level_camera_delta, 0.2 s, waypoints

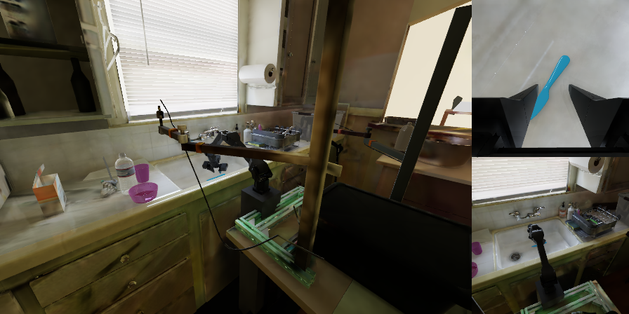R -139 592 1270, 15 88 44, 96 -1 -29, 50. Camera 643, 0 35 94, 100 -1 0

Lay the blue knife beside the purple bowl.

R501513506500500500499
